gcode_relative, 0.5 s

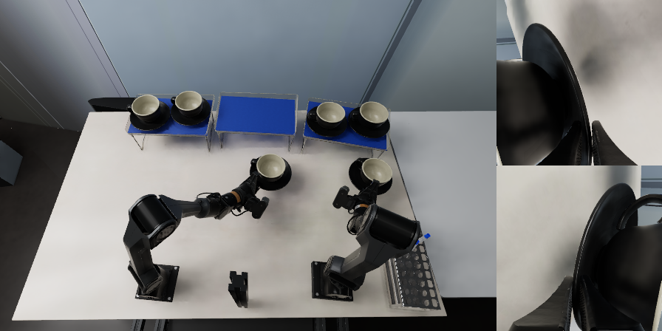R 287 -439 85, 73 -38 -57, 50 -26 82, 6. L 314 -51 84, 61 -55 -56, -42 38 -83, 6. Camera -129 -18 986, 50 0 -86, 0 -100 0

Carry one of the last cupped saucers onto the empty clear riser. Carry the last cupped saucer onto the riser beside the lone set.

T1 G91 G1 X-2.1 Y1.3 Z1.4 A0.1 B0.2 C0.0 S0.0
T2 G91 G1 X4.1 Y3.1 Z38.5 A0.1 B-0.1 C0.2 S0.0
